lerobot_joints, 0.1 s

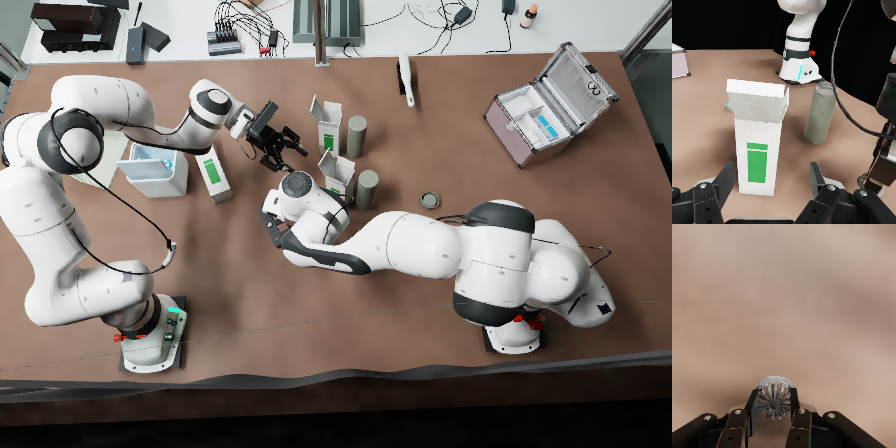R joints -71 -39 137 -106 34 136 -66, 223 92 88, 6 8 -99, 90 43 9, 32. L joints 12 35 -42 -114 -52 119 124, 410 80 183, -48 -78 -39, -87 49 10, 72. Camera -217 7 1226, 38 -2 -93, -5 -100 1
{"right_j1.pos": -71.0, "right_j2.pos": -39.0, "right_j3.pos": 137.5, "right_j4.pos": -105.9, "right_j5.pos": 34.3, "right_j6.pos": 136.1, "right_j7.pos": -65.5, "right_grip.pos": 35, "left_j1.pos": 11.7, "left_j2.pos": 34.8, "left_j3.pos": -42.3, "left_j4.pos": -113.9, "left_j5.pos": -51.7, "left_j6.pos": 118.8, "left_j7.pos": 124.2, "left_grip.pos": 80}

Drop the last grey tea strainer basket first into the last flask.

{"right_j1.pos": -55.0, "right_j2.pos": -27.3, "right_j3.pos": 126.1, "right_j4.pos": -124.1, "right_j5.pos": 29.7, "right_j6.pos": 154.3, "right_j7.pos": -57.9, "right_grip.pos": 0, "left_j1.pos": 17.3, "left_j2.pos": 35.5, "left_j3.pos": -44.7, "left_j4.pos": -114.4, "left_j5.pos": -57.2, "left_j6.pos": 104.7, "left_j7.pos": 117.8, "left_grip.pos": 80}
